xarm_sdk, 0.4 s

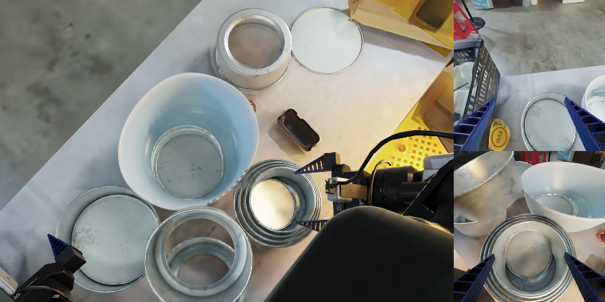R 156 -191 134, 65 56 -51, 65 -76 0, 103. L 443 219 308, 81 -13 -57, -13 -99 3, 103. Camera 190 3 1087, 15 -18 -97, -76 -65 0
right.set_servo_cartesian([156.4, -191.3, 134.0, 179.8, -59.0, 40.6])
right.set_gripper_position(844)
left.set_servo_cartesian([443.4, 219.2, 308.4, 177.1, -55.3, -5.2])
left.set_gripper_position(850)

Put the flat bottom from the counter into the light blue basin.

right.set_servo_cartesian([154.9, -192.2, 136.5, 180.0, -59.0, 40.4])
right.set_gripper_position(817)
